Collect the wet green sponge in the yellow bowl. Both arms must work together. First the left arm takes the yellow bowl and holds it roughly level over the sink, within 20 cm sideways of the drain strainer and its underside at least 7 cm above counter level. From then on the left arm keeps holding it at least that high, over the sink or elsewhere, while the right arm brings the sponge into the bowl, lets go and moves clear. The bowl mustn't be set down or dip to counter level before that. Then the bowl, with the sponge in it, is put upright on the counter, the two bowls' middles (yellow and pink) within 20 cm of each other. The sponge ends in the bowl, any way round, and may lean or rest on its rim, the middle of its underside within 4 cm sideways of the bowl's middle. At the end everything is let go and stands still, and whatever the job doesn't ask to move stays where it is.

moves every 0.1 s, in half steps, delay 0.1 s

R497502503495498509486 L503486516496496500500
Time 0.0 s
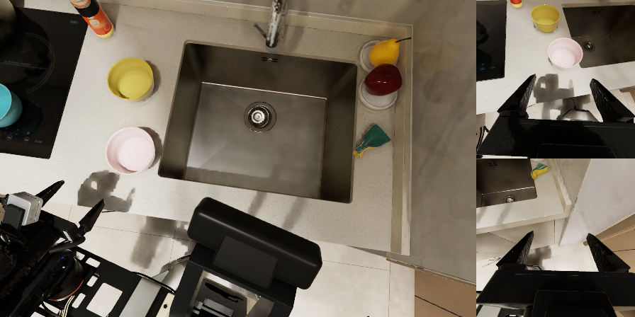C578 R573639197532553578593500462095 L420640261532553579594496465095

R496506506487498516486 L506474530492490497500
R494496522480496524478 L507472538490488498492
R497488534475496528484 L506480539487490501492
R500480552476496525479 L508484544487490499490
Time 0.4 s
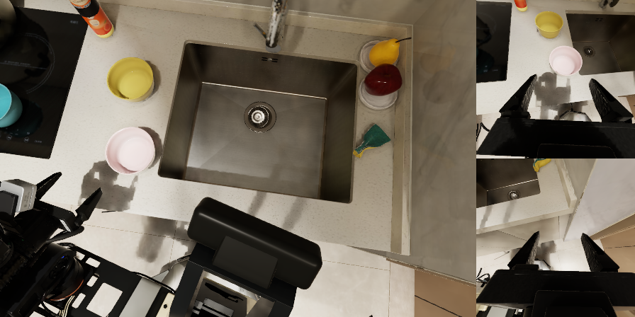C578 R573639200523565573592510462067 L421634268527555579596492472088

R497478564477494523485 L510482550487488499493
R502482556478500516493 L509488542487490501500
R500486561483502511493 L504494546489488500493
R498486568484502509493 L505498552488488498493
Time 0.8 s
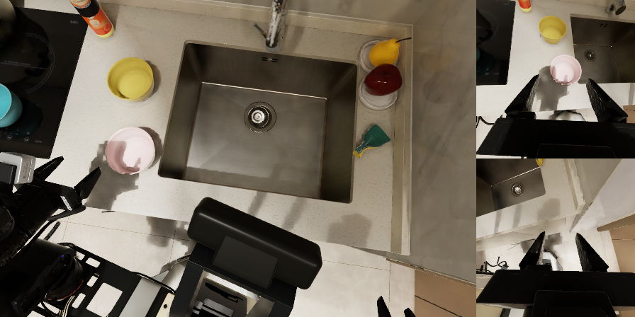C578 R574634211517575564590516458050 L423630276523559578597489480079

R483484577486494513500 L507498558487488499500
R494492546490498507500 L503504538489492500500
R498498546490502502500 L503508538491492499493
R499496559489506500500 L501508548490488498493
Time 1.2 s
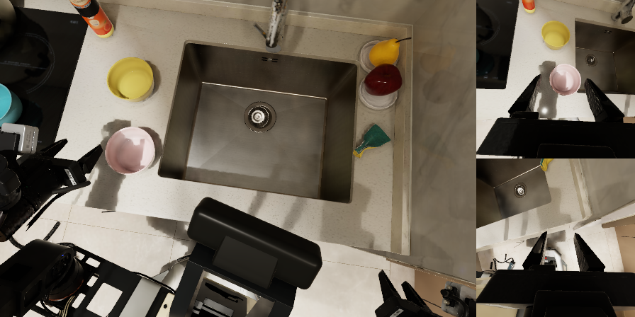C578 R572632222511580558589518459047 L424629285519563576598486487072

R494494579490506502500 L503506559490488498500
R492500579490506502500 L502514560489488500494
R492504577491508499500 L501520558488488498494
R490506578491508499500 L499522559488488498500
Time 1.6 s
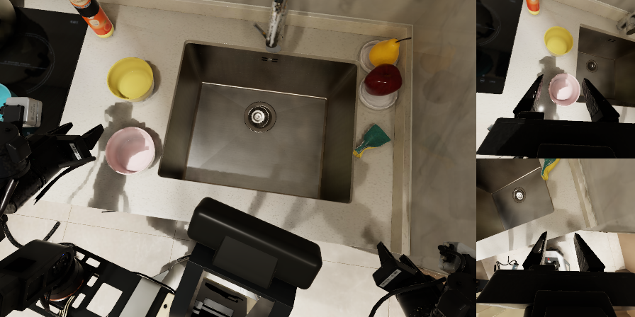C578 R571631237513583554586517453047 L425629296515565574598483496064

R489510576490508498500 L496526558488488498494
R492514577492512497500 L496528558490488498494
R489516576494512496500 L494530557488488498500
R491522576493512494500 L492532553489490500494
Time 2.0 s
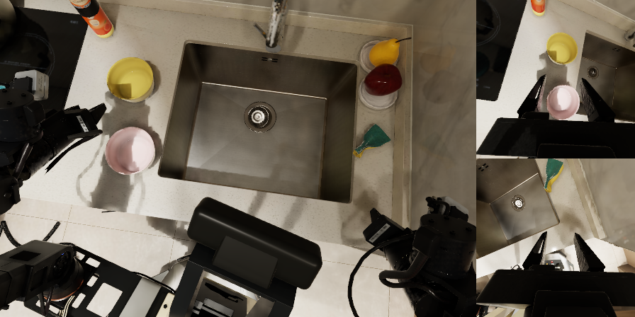C578 R570632250518585550583514446047 L424631306511568572598481503058

R493526575494512496500 L491536550491490499495
R493530575496512495500 L490538548490488498500
R498534572497516493500 L488538544492490497495
R501538569494518492500 L488536542493492499495
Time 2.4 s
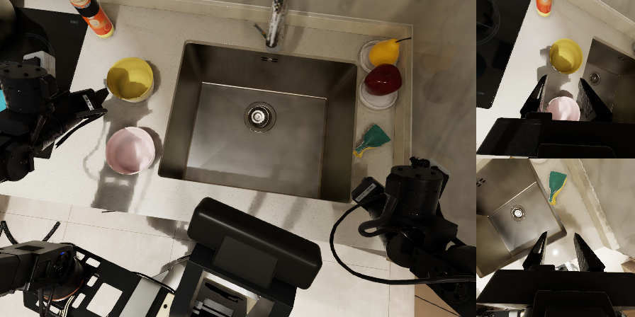C578 R569636266527585546577510437047 L423636316507571570597479512051

R501540569494516492500 L486538539491490499500
R507546567496518491500 L487538540493490499495
R512550560498520490500 L484542539493490499495
R516550552498518490500 L484540535493490499500
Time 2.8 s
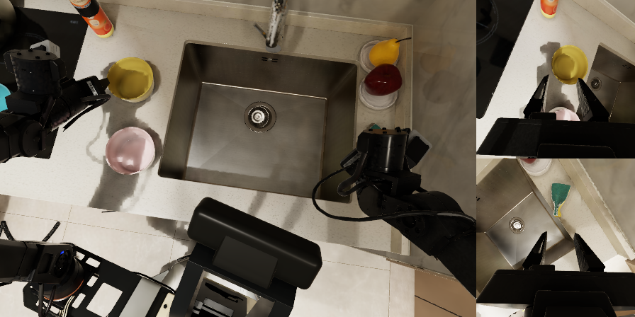C578 R570643279537583541568506427047 L420642324503573568596478519045

R511538537497512493500 L489532524493494499500
R514530527498510494500 L490528522496494500500
R516528522499510494500 L489526520496494500500
R519524518499512494500 L490524517
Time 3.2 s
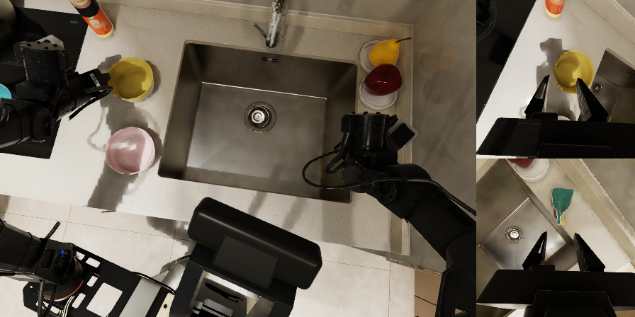C578 R572649284542582538564503423047 L419646328502575566595478523045

R515522515500510496500 L490520513497496499500
R513518514498506496500 L492518512
R511514511498506496500 L493516509498496501500
R511512511500506496500 L495514509
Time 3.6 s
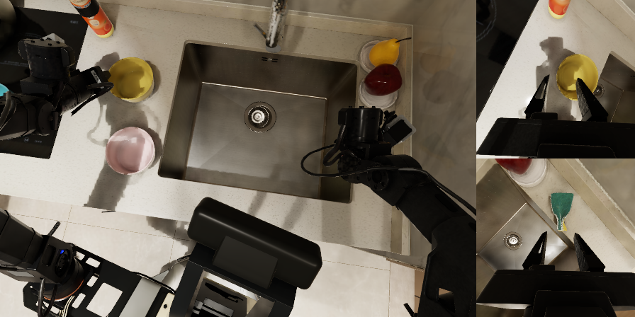C578 R574652288546581536559502419047 L417649331500575566594477525045

R512514508500506496500 L495512509497498499500
R513512510501506497500 L495512509
R510510509 L494510507
R509506505 L497508503
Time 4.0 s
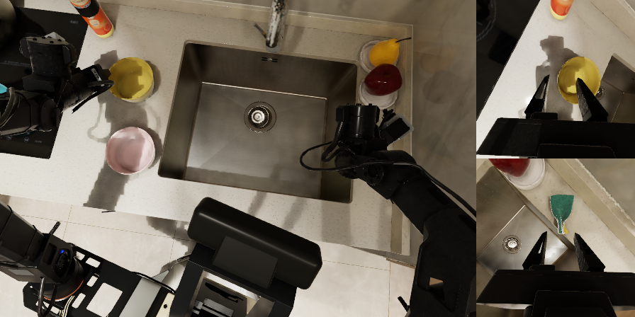C578 R575654289548580535557501418047 L416650332500576565594478526045

R507502501 L498504501
R506500499 L500504500
R504500500
R504500500
R504500500
